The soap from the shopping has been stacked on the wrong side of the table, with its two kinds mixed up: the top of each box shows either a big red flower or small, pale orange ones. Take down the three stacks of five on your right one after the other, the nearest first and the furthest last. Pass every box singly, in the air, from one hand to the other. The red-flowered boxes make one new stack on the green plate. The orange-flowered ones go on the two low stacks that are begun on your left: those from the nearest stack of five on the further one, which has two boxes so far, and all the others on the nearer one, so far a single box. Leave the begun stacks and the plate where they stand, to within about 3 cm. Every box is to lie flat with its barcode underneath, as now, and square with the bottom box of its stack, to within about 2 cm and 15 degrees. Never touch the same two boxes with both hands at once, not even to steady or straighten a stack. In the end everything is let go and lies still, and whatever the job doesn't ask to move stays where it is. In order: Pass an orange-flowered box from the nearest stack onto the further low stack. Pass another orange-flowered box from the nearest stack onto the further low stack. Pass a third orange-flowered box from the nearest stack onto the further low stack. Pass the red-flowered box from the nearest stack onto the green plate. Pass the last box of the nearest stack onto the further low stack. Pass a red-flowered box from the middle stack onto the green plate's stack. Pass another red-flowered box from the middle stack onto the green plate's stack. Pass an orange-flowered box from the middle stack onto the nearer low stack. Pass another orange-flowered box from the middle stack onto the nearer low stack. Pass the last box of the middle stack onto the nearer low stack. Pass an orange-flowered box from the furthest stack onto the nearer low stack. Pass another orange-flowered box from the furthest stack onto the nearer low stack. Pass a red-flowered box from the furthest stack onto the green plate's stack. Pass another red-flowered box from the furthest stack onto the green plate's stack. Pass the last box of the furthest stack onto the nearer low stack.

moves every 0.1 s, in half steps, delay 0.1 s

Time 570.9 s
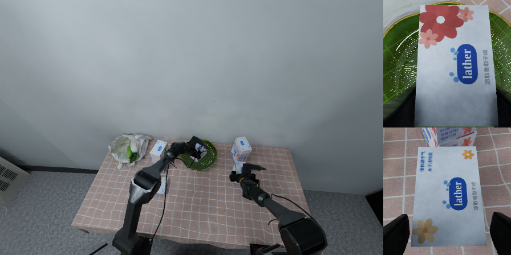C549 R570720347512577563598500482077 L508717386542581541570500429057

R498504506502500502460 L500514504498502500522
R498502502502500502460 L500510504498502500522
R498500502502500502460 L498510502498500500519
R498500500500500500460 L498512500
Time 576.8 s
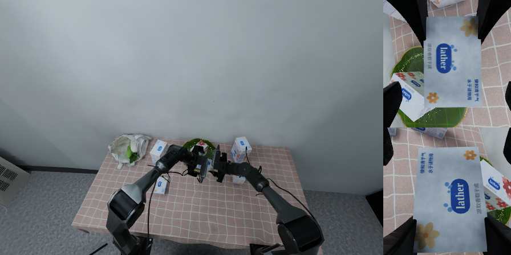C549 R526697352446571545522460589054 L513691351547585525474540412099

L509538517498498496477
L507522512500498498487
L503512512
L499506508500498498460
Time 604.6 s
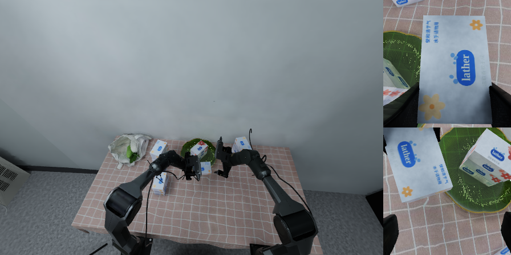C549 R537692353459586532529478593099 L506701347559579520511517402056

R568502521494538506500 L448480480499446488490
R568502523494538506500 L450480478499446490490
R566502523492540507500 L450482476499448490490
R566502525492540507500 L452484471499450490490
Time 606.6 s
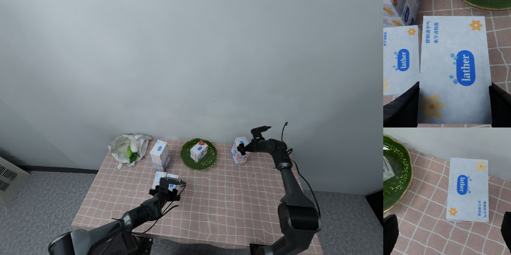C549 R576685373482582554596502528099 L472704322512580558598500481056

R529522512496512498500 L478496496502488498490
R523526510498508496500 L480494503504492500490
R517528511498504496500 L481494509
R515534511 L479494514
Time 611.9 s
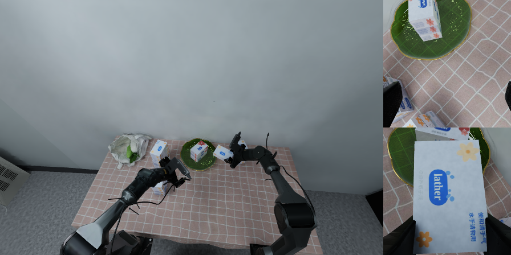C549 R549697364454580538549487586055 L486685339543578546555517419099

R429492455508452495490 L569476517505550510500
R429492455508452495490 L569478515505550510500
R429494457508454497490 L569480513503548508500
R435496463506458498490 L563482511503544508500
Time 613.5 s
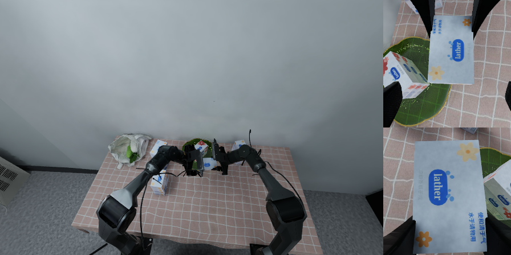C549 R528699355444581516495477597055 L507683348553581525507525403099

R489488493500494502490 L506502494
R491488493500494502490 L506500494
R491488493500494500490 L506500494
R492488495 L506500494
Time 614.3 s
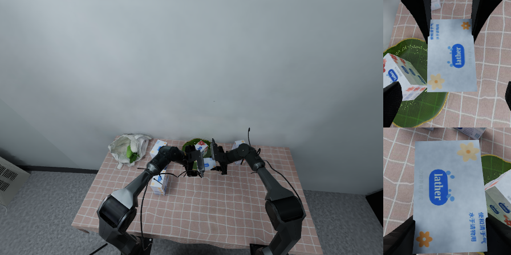C549 R526697354443581514491477597055 L508683347554581524506524403099

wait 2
L510516505
L519534511498500498500
L525554516498498496500
L526568520
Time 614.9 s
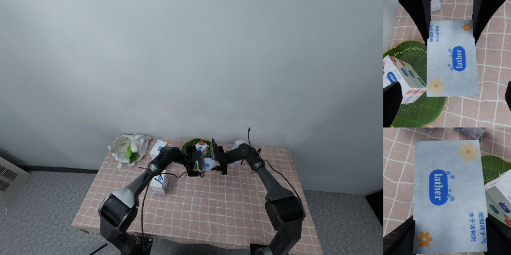C549 R526697354443581514491477597055 L510687348555580524507524403099

L521558518496498496477
L519542515496498498477
L513526509498498498487
L508516505
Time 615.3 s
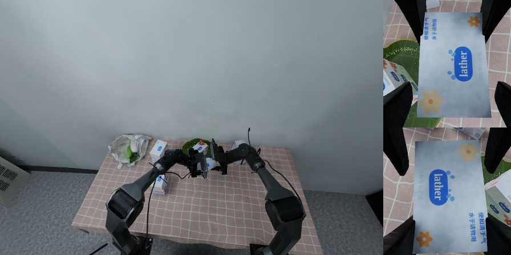C549 R527697354443581514491477597055 L513695350556580523508522403077

L504510504500500498460
L502506502498500500460
L500506502498500500460
L500506502498500500460
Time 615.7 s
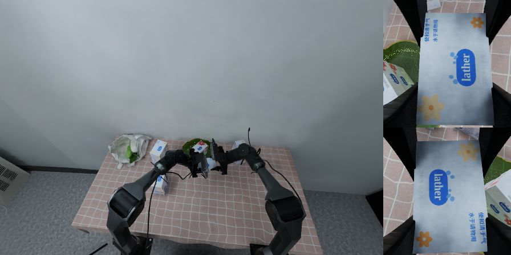C549 R527697354443581514491477597055 L514696351556579524509523403057

L500506500498500500460
L500504500498500500460
L500504500
R502500500502500502540 L498504500
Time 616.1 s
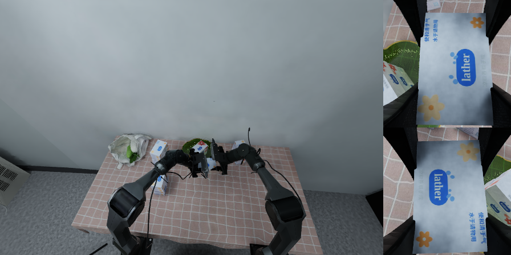C549 R527697354444581514491477597055 L514696351557579523508523403056

R504500500502500502540
R516496501500506502538 L486502497498492500490
R530498500496514502518 L473492494500486498490
R550498504492528503500 L457486489500472494490
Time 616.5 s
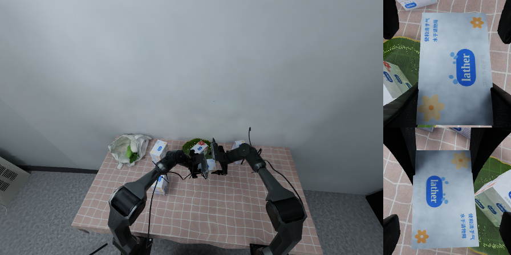C549 R528695354443580516493475597099 L513699349555581521510519402056

R563498509490540505500 L447476488501460492490
R570500519488550505500 L443472486501454492490
R572502525488552505500 L443472484501452492490
R572506529488554507500 L442474480501452492490
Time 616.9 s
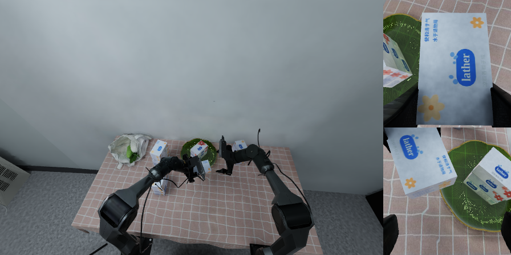C549 R537693356445580525516480597099 L504699345551581530532515406056

R574510529490552505500 L444476478503452492490
R574512531490552505500 L448476474503452492490
R574512531490552503500 L448476474503452492490
R574514531490552503500 L448474474503452490490
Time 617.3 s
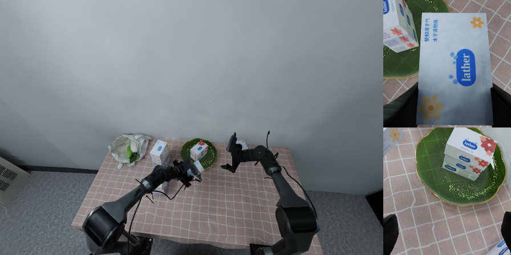C549 R548692361451579537543485589099 L495698339542581540556511418056

R574516531490552503500 L450474474503452490490
R577516532490554503500 L450474474503454490490
R577516532490554503500 L452476473503454490490
R577518534490554503500 L450478474503454492490
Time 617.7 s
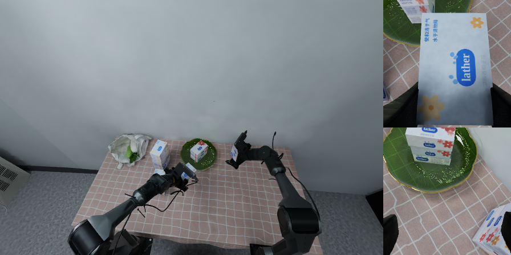C549 R558693365460580545566491574099 L487697334533581548576507435056

R575516535490552503500 L450480470501454492490
R575518539490552503500 L447480468501454492490
R577518540490552503500 L445482468501454492490
R575522541492552503500 L448484470501456492490
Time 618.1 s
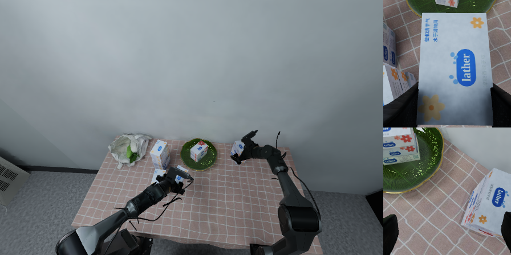C549 R568693370471581551585496553099 L479696328522582553590504457056

R569522537492546503500 L452484473501460492490
R556520528494536502500 L462486481504470494490
R546524523496530500500 L467488486504476496490
R540526519496526498500 L469490490504480496490
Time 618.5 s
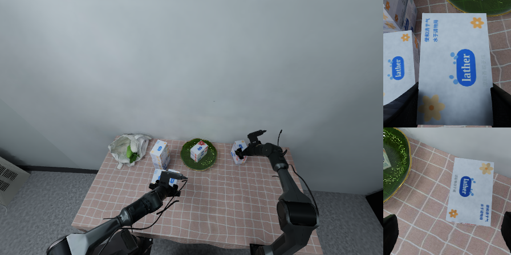C549 R576695374480583553594501534099 L472696324513583555597501476056

R534526520498522498500 L471492494504482496490
R529524516498518498500 L476492496504484498490
R525520514498514498500 L482492497506490498490
R519520513500508498500 L484490505506496500490
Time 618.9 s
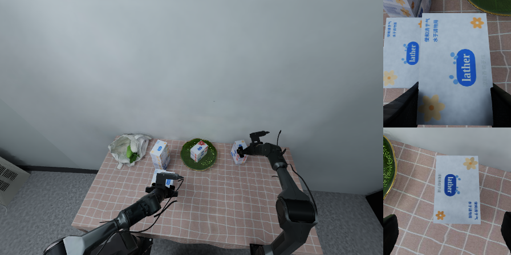C549 R579698375485584553597502524099 L469697322508583555599499486056

R515524513 L485490511506500500490
R513526511 L485490515506502500490
R511528509 L487490515508502499490
R510526505 L495490510508502497490
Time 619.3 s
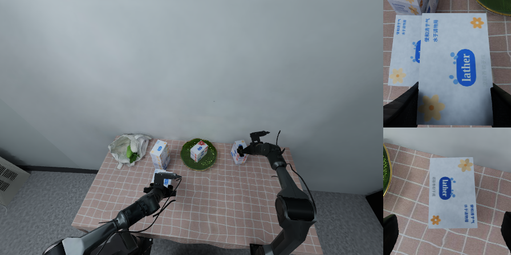C549 R580699377486583554598502522099 L466697323506584555599501487056

R510524503 L499488508508502495490
R508522501 L501486508508502495490
R508522499 L501486508508502495490
R508520499 L501486508506504498490
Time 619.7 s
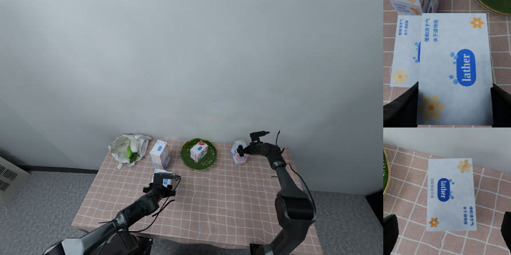C549 R580699377486583554598502522099 L466698323507583555599500488056

R508520499 L501486508506504498490
R508518499 L502488506506502498490
R506512500 L502492504
R504506500 L502494502
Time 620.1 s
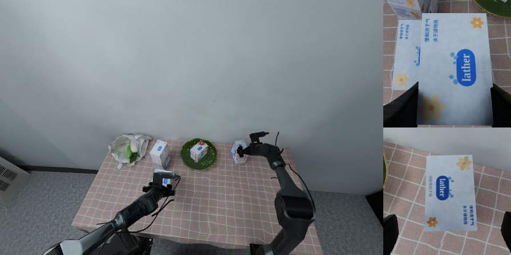C549 R580701377487583553598502522099 L466696324508582556599499487056

hold
hold
hold
hold
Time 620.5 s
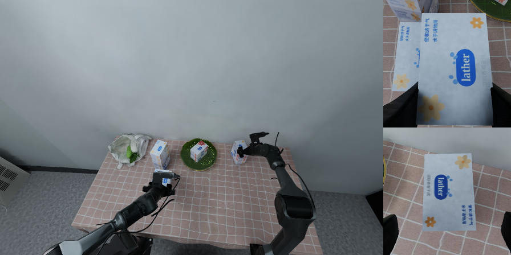C549 R581702377487583554598501522099 L466696324508582557599499487056

hold
R500510504 L485502511
R498520506 L472502522
R499530508 L454514535
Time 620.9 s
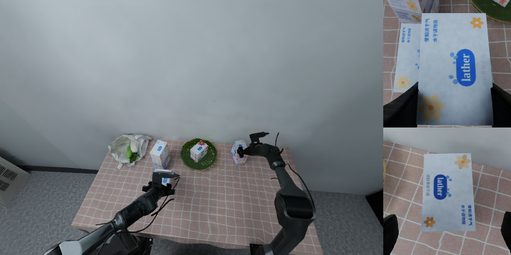C549 R581703378487584554598501522099 L464696326508581558599499488057

R495532510 L449526538498504502490
R495532510 L460528531
R491530511 L475528520
R489528511502500502477 L489524511
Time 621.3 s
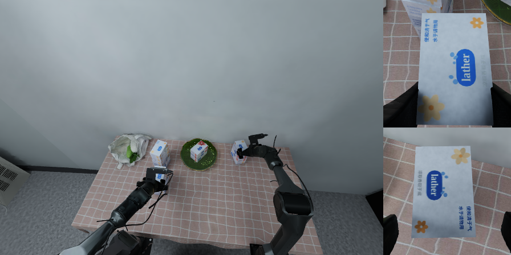C549 R582709379489584553598500522099 L457698331508581558599500486057

R487524511502500502477 L494522506
R489516509502500502488 L498518504
R486510507 L500516502
R486504505502500502460 L500512502498500498523
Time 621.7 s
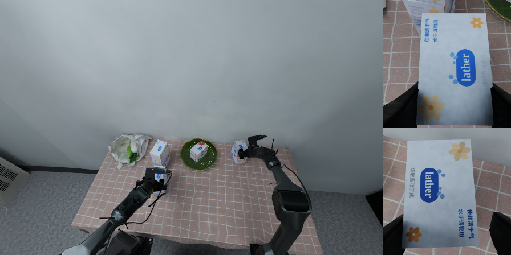C549 R582712380489584554598499521077 L456700332508581558599501485057

R488502503502500502460 L500510500498500498523
R490500503500500502460 L500510500498500498519
R490500503500500502460 L498512498
R490500503500500504460 L498512496
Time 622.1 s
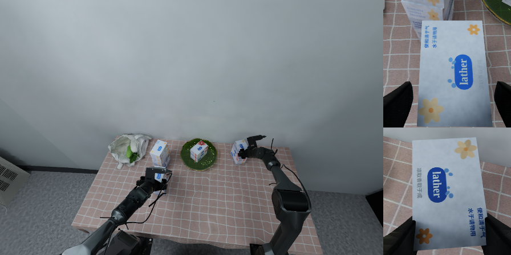C549 R582712380489583554598499521055 L456700332510580559599499485078

R490498503500500504460 L498510496
R492498503 L498506498
R490484501500496502490 L500492494
R490470501502494500490 L499476488
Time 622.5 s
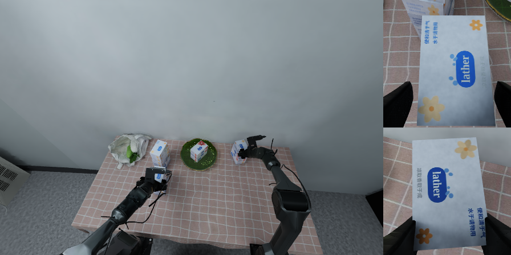C549 R581712380489583554598500521055 L456701332509581558599499485078

R479456491504482498490 L507458485500508502522
R467442484506470498490 L517438487502516504522
R454438477508462495490 L536434493506530506513
R446436474512458495490 L546438497506538506500
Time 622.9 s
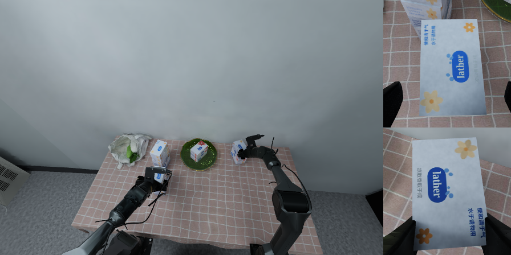C549 R577709378483584552594499533055 L458695330511582557598501479099

R440446470512456495490 L554448504508544505500
R437456465512456495490 L561454508508546505500
R437466461510456495490 L565462511509548507500
R437470459508456495490 L567466515507548508500
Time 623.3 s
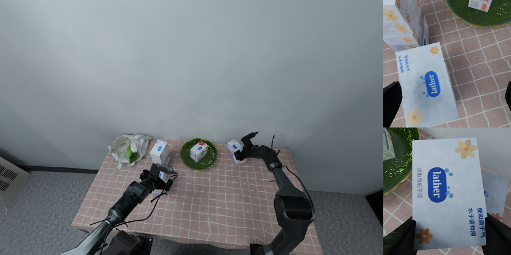C549 R568703374473582551584494554055 L466688332523580556590506456099

R435472459508456497490 L567470517507548508500
R435474459508454497490 L567472517507548508500
R435476459510454497490 L569474517507548508500
R435478459510454495490 L569476517507548508500
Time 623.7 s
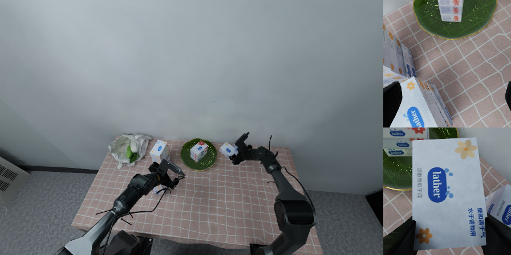C549 R558701369463581545568490573055 L476685335533579552575511435099

R433478457510456495490 L569478517507550508500
R433478457508456497490 L569478515507550508500
R433480457508456497490 L571480515507550508500
R435480457508456497490 L571480515507548508500
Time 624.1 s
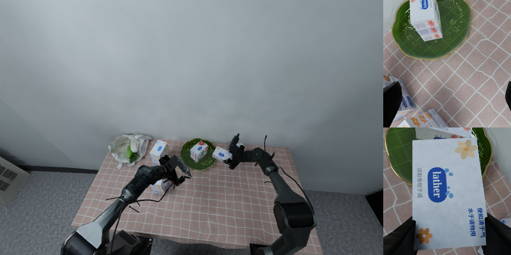C549 R548700363455581538548486587055 L486682339542579545555517418099

R435482457508456497490 L571482515506548506500
R433482457508456497490 L571484515506548506500
R435482459508456497490 L569486513504548506500
R439480464508460497490 L563486509504546506500
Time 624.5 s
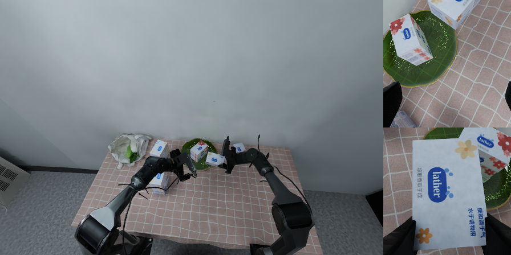C549 R538700357449581529525482595055 L496681344549579536532522408099

R452478475506468500490 L550488504502536506500
R463482483504472500490 L542492501502530504500
R471486488504476500490 L538496499502526502500
R475488488504476500490 L534496498502522502500
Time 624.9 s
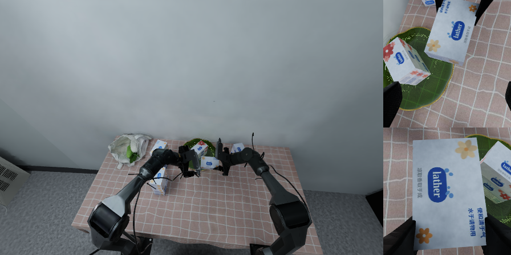C549 R531699355446581523510478597055 L503681346553580529516524404099

R477488490504480500490 L530496496502520502500
R481488489502484502490 L526494494500516502500
R485486493502484502490 L520498495500510500500
R487486493502484502490 L518502493500506498500
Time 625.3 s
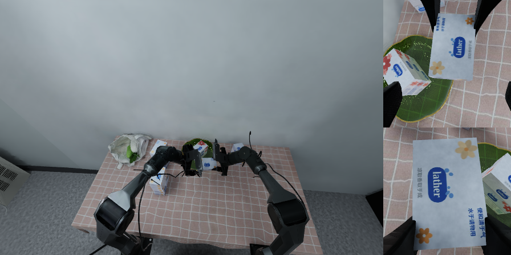C549 R529699354445581520501477597055 L506682348553581526508526404099

R486486495502482502490 L516504495
R488486495502484502490 L514506495
R490486495500488502490 L512504495
R492486495500494502490 L510502493
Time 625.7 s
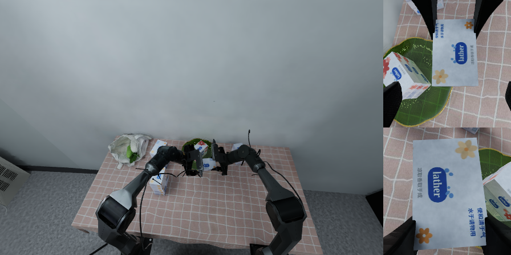C549 R528699355445582516493476597055 L507683348554580526507526404099

R494486494 L509498491
R496486494 L507498491
R496486494 L507498491
R498488496 L507496491
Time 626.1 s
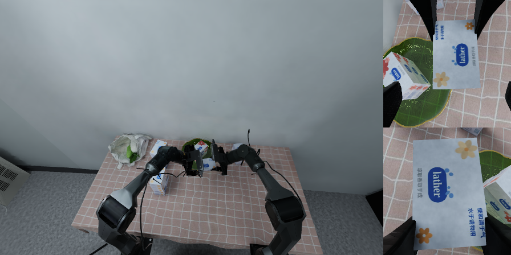C549 R527699354444582515492476597055 L507683348554580525507526404099

R498490498 L506496494
R498490498 L504498496
R498492498 L502498498
R500494500
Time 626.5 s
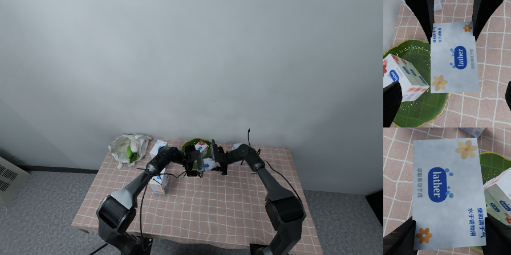C549 R527698354444581515492476597055 L508683347555580525507525404099

hold
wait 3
L508516503498500500500
L515534509496498498500
L521556514496496498500
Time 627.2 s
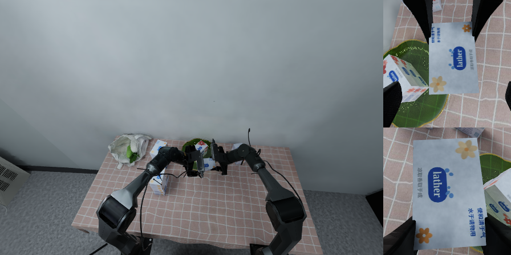C549 R527697354444581515492476597055 L509685347555580524507525403099

L523570518496496498500
L521560516496496498477
L519546515496498498477
L513528511498498498487
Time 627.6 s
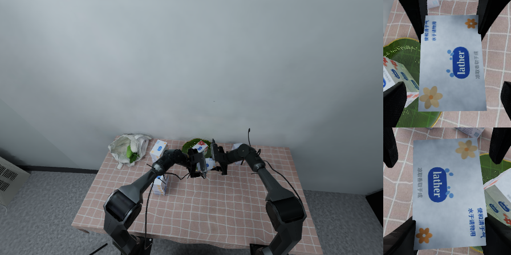C549 R527697354444581515492476597054 L512694349555580523509522403079

L509520507
L504512506500498498460
L502508504500500500460
L500506502500500500460
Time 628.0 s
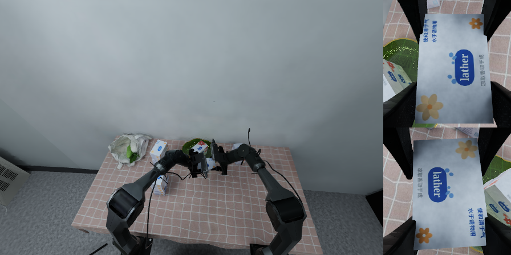C549 R527697354444581515492476597054 L513696350556579523510521403057

L500508502500500500460
L500508502500500502460
L500508502500500502460
L500506502500500500460
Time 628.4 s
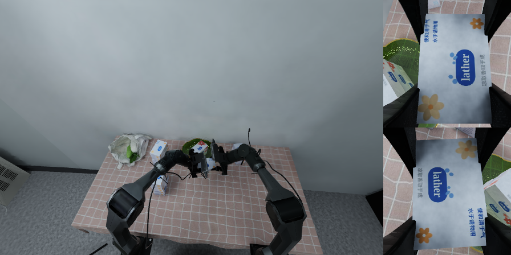C549 R527697354444581515492476597054 L513696350556579523510521403055

R502500500500500500540 L500506502
R506500502500500500540 L500506502
R518496501500506502539 L486504497498494500490
R530496502496512502519 L474492496500486498490
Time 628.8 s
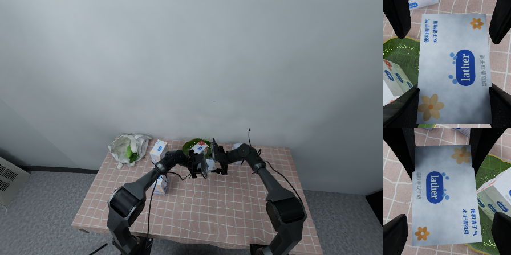C549 R527696354443580516493475597095 L513699350555581522509520402055

R551500506494526502500 L459480489498472494490
R565506511490540503500 L449470486499462492490
R573512517486548503500 L443464482499454490490
R574514525488552505500 L438464480499452492490
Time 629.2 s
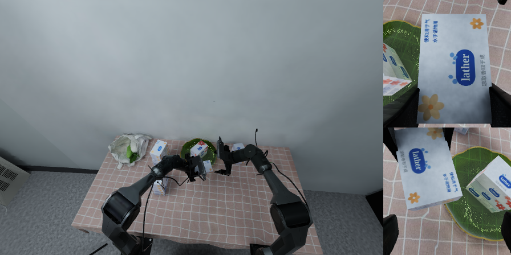C549 R535693355444579523509478597099 L507699346552581528526516405055

R574520529488552505500 L440464478499452492490
R576524528488552505500 L442464476499452492490
R574524531488552505500 L446464474499452490490
R574526531488552505500 L448464472501452490490
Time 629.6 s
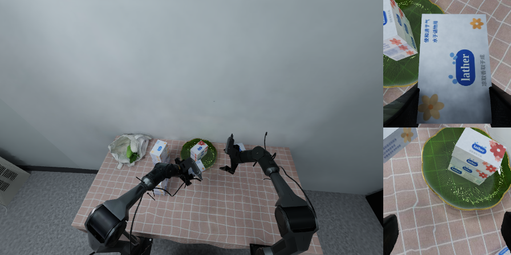C549 R546694360449579535536483592099 L497696341545581538550512414055

R575526533488552503500 L448464472501452490490
R577530532488552503500 L448466472501452492490
R577532532488552503500 L448466472501452492490
R576534530488552503500 L446466472499452492490
